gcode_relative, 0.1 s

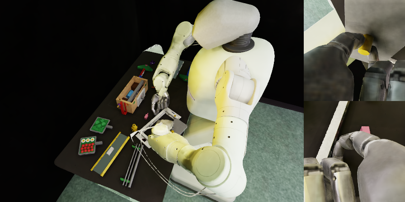R 339 122 38, 16 92 -36, 61 19 77, 0, tips -24 -95 188, -24 -97 191, -15 -76 100, 4 -80 92, 22 -87 79. L 189 217 45, -31 -18 -93, 46 -89 1, 14, tips -30 93 191, -30 115 191, -12 79 98, 5 80 91, 24 86 80. Camera 148 690 863, 22 -61 -76, -94 -34 0

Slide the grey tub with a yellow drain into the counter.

T1 G91 G1 X-0.7 Y0.1 Z-0.8
T2 G91 G1 X0.0 Y0.0 Z0.0 A0.0 B0.0 C0.0 S0.5
